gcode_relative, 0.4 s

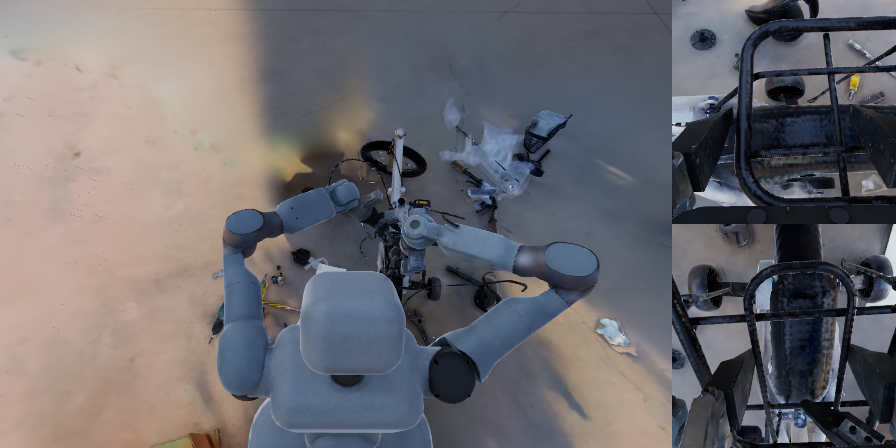R 411 -210 409, 16 -2 -99, 6 100 -1, 60. L 501 -210 399, -15 -70 -69, -99 7 15, 77. Camera -134 27 1565, 51 0 -86, 0 -100 1

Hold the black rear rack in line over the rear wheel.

T1 G91 G1 X0.5 Y-0.2 Z-0.3 A0.0 B0.0 C0.0 S19.4
T2 G91 G1 X3.2 Y20.8 Z18.7 A0.1 B0.3 C-0.3 S82.2
